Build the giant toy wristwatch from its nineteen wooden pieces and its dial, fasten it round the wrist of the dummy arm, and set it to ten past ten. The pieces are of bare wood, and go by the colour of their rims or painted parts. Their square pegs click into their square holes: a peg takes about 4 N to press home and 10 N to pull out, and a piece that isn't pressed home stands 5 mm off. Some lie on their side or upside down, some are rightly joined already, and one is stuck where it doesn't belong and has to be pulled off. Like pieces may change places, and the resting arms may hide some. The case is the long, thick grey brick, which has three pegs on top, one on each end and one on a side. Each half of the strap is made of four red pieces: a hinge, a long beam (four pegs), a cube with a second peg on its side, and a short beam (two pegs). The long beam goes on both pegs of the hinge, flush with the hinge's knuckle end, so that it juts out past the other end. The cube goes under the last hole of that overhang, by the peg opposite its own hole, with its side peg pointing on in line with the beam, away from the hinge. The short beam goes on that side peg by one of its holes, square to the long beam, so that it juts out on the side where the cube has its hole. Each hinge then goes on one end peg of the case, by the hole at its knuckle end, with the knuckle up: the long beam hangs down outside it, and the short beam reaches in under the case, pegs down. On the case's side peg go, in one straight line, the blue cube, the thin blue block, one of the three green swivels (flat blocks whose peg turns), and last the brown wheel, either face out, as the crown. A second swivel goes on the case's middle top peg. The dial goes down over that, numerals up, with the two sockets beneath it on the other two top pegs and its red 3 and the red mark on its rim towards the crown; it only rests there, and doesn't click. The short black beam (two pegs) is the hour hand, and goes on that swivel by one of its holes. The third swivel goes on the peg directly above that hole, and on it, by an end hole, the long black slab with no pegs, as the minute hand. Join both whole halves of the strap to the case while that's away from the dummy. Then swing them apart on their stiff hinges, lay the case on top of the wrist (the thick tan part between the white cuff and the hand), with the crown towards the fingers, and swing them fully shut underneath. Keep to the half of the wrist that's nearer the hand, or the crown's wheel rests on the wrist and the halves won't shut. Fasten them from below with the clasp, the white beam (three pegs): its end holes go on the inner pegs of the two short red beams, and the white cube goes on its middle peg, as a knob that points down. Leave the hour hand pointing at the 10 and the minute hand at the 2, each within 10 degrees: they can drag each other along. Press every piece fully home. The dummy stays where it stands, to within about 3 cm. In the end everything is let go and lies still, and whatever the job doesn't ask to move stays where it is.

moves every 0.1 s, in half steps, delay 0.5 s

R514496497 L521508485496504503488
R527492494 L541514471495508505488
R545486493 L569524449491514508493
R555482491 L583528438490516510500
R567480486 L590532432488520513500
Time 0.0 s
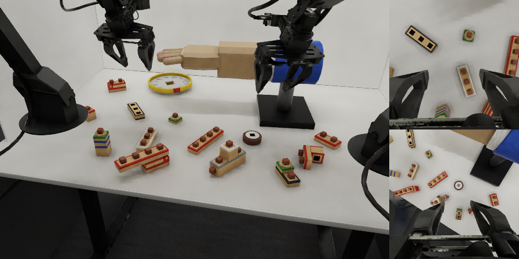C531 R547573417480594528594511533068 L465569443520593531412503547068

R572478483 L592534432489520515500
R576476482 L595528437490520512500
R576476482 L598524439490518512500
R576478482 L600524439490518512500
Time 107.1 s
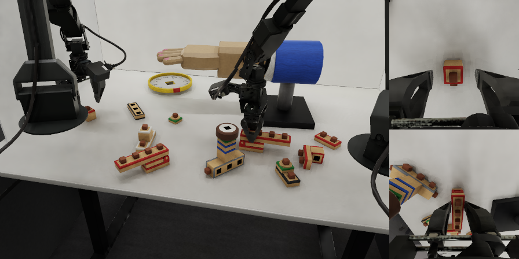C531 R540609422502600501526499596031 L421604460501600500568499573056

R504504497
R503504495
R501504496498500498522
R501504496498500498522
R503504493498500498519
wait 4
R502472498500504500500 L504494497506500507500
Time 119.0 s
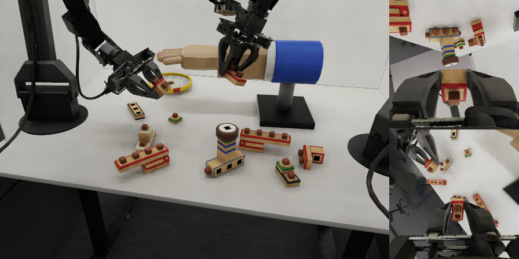C531 R519563420459591494566534567031 L484578426581546465453517414031

R451496498511474512490 L537464482472484492490
R470492502506488509490 L518484486485494495490
R483490506503496505490 L504496491491498498490
R484490503503498505490 L502496491493498497490
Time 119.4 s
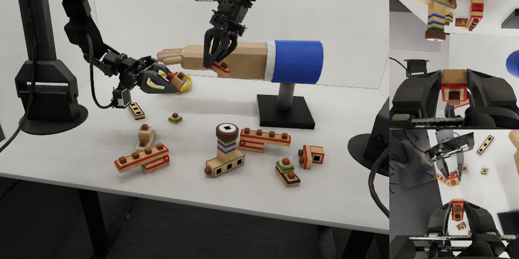C531 R507559420454588487526527593031 L495571421593527476480484403031

R484490501 L502496491493500497490
R484492501 L504496491
R488494500 L504496491
R492496500 L503498493
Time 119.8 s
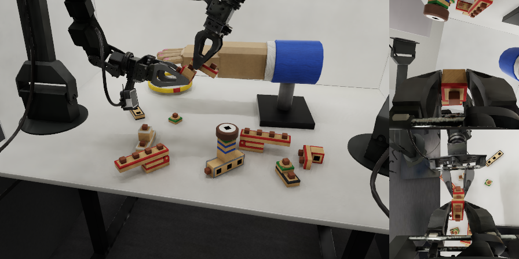C531 R504559420452587486519525595031 L498568420595524479484477404031

R492496500 L503498493
R490496500 L503498493
R489496498 L503500493
R491492504503496505490 L503500493
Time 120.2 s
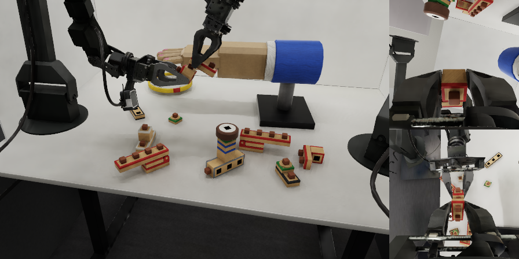C531 R503559420451586487518525595031 L498568420595523480485476404031

R486484511504494511490 L501500496
R487490507504496509490 L503500495
R493496506
R495496507 L498504500
R497496505 L498504500
R497496507 L498504500
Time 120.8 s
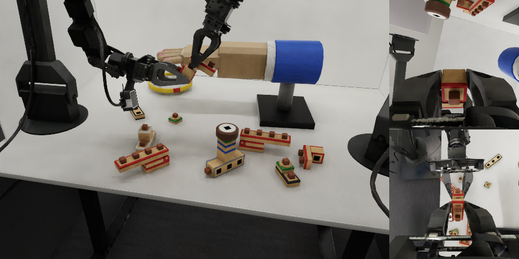C531 R502558420449585487515524596031 L499567419595522478484475405031

R497496507 L498504500
R497496507 L498504498
R497494505
R499496504
R499496504
R498496502
R498496502
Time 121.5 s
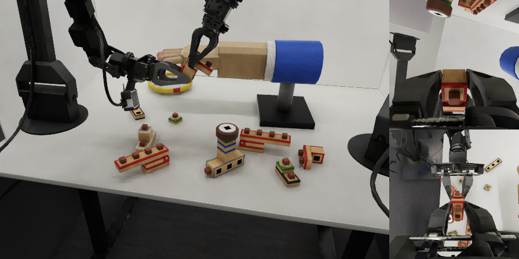C531 R502558421448585487514524596031 L499567419595521479484475404031

hold
R500502500499500496490
R499508496496502491490
R497514495496500491490 L500500500
R496520491498498492490 L502496502502500500490
R495524485495496495490 L503492505
R492530483493494495490 L506488507503498495490
R492532479492496491490 L505486505503500493490
R491532477496494489490 L508480509502500491490
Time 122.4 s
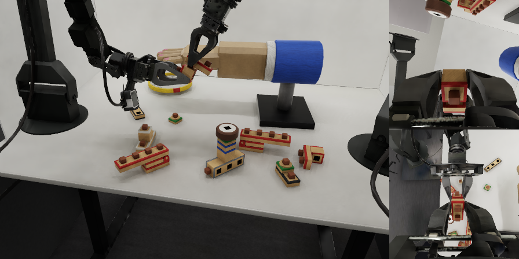C531 R501558421450585486516525596031 L498568419595522479485475404031

R493530477498496490490 L507480507502500491490
R493532475499496494490 L507478507504500491490
R493530477497496496490 L507478507504500491490
R495532475494496499490 L509480506502500491490
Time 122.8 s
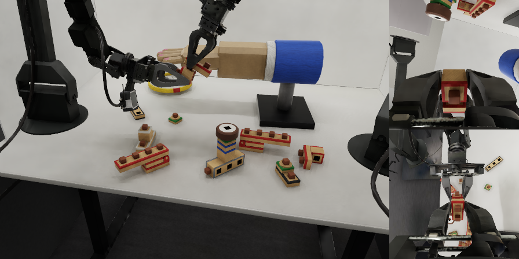C531 R501559421450585486516525595031 L498568419595523479485475404031

R497532474493494495490 L509480506502500491490
R497530474492494491490 L510478508502500491490
R502524481494496491490 L509482504503500493490
R505516485494496493490 L507486503501500494490
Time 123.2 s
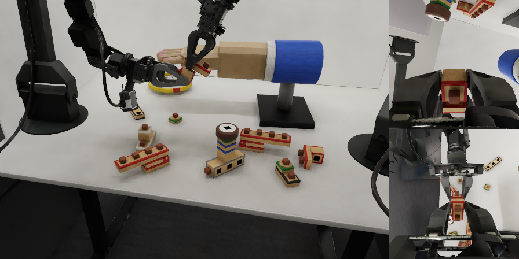C531 R500559421450586488517524596031 L498569419595524479485475404031

R506512489496496493490 L504488501
R506512491497496495490 L505488503
R505508493499498494490 L504490501501500496490
R507506494 L504494499
